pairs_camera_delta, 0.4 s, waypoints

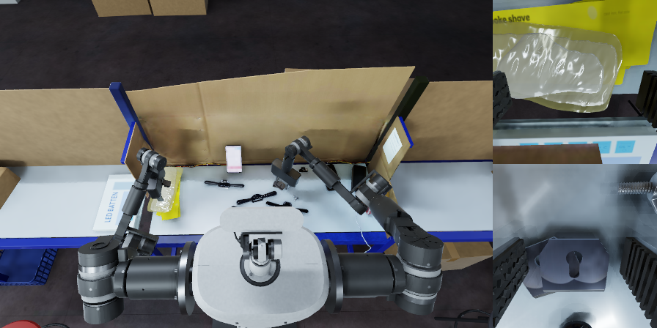R 185 98 1456, -2 54 84, 76 55 -34, 58. L -394 127 1330, 1 57 82, 0 82 -57, 80. Camera 1281, -2 -56 -83

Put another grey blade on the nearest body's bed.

R: position x=+0 y=+1 z=+2 rotation rx=+0.0 ry=+0.1 rz=+0.0 grip=-4 | L: position x=+0 y=+0 z=+0
